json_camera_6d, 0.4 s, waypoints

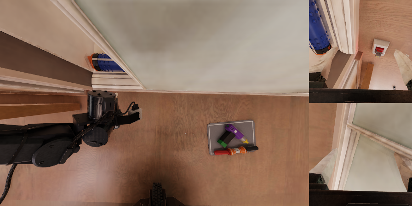R 760 -17 398, -20 -62 76, -25 -71 -65, 100. L -160 19 395, -13 -30 95, -1 95 30, 99. Camera 605, 0 3 -100
{"right": {"position": [0.760, -0.017, 0.398], "rotation": [-0.947, 0.321, 0.018, -0.255, -0.714, -0.653], "gripper": 0.100}, "left": {"position": [-0.160, 0.019, 0.395], "rotation": [0.992, -0.029, 0.123, -0.010, 0.953, 0.302], "gripper": 0.099}}

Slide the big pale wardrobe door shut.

{"right": {"position": [0.694, -0.033, 0.409], "rotation": [-0.893, 0.451, 0.011, -0.348, -0.672, -0.654], "gripper": 0.101}, "left": {"position": [-0.160, 0.019, 0.395], "rotation": [0.992, -0.031, 0.121, -0.007, 0.952, 0.305], "gripper": 0.100}}
